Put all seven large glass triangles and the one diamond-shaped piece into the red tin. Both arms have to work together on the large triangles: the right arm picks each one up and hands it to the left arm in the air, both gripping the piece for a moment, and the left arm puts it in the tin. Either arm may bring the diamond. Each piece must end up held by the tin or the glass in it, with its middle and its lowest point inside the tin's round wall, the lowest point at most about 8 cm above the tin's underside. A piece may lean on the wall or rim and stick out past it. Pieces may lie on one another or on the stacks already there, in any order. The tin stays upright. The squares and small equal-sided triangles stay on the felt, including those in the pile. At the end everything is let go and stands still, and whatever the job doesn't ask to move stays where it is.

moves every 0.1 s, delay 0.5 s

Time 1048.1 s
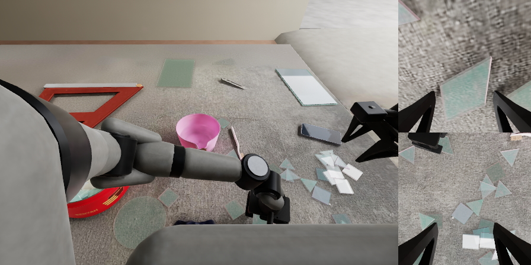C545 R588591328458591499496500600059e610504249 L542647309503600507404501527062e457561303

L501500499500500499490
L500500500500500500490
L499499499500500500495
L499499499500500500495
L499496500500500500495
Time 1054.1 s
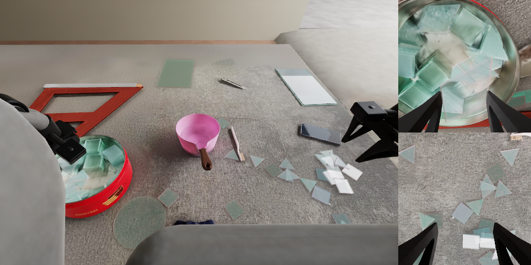C545 R588591328458591499496500600059e610504249 L405606331500600500451500413047e409509257

L494497503500498500500
L494496503
L494497503500498499500
L494497503500497499500
L496497502
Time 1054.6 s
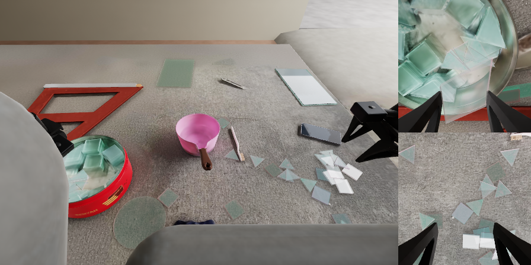C545 R588591328458591499496500600059e610504249 L397606332500600500457500410047e409510258

L499497502
L501497503
L502497502
L501497502
L501497502
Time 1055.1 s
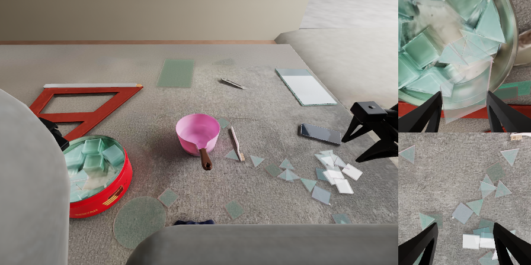C545 R588591328458591499496500600059e610504249 L394606333500600500460500408047e409511259

L501497502
L501497502
L501497502
L501497501
L500497501
L500498501
L500498501
L500498500
L500498501
L500498501
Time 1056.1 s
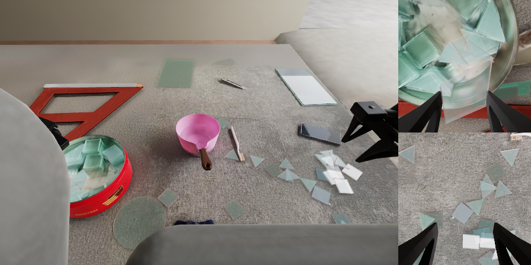C545 R588591328458591499496500600059e610504249 L394605333501600500460500408047e409511260

L500498501
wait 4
L500507500
L500515500
L500528499
L500536499
L499530499
L500530499
L498534500
L499530499
L501525499
L499522502
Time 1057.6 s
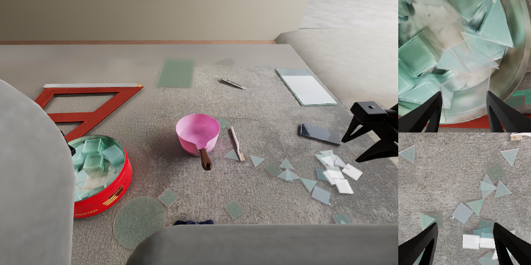C545 R588591328458591499496500600059e610504249 L395615333502600500460501408047e408516263

L497518503
L499517500
L499511501
L498507502
L498504502501500501514
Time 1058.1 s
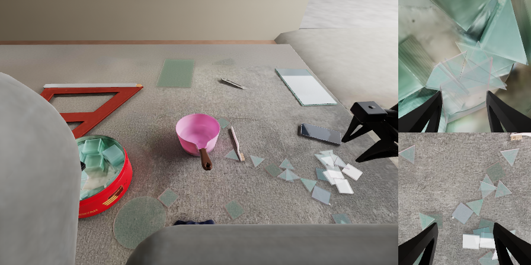C545 R588591328458591499496500600059e610504249 L395629333502600499460500408047e408523268

L497501502501500501512
L498500502501500501509
L498500501
L498500501
hold
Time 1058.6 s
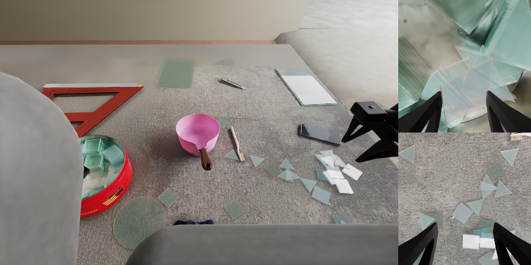C545 R588591328458591499496500600059e610504249 L395635333502600499460500408048e409527270

L498494501
L498487501
L499473500
L496459500
L495449500
L495445500
L497447500
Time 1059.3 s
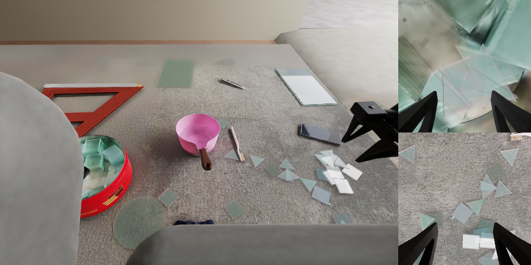C545 R588591328458591499496500600059e610504249 L395635333502600499460500408057e409526270

L497452499
L498466498
L498477499
L499489499
L500495500
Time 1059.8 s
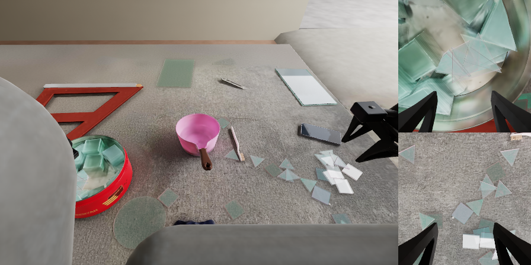C545 R588591328458591499496500600059e610504249 L395614334501600500460500408057e408516263

L500498500
L500498500
L500498500
L500498500
L500498500
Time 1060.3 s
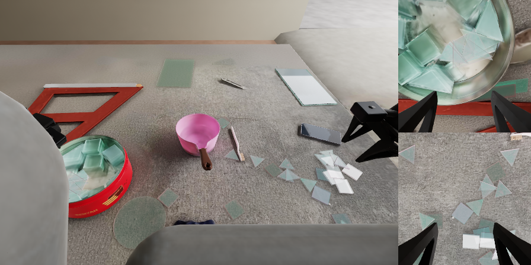C545 R588591328458591499496500600059e610504249 L394603333501600500460500408057e409510259

L499498500
L499498499
hold
hold
hold
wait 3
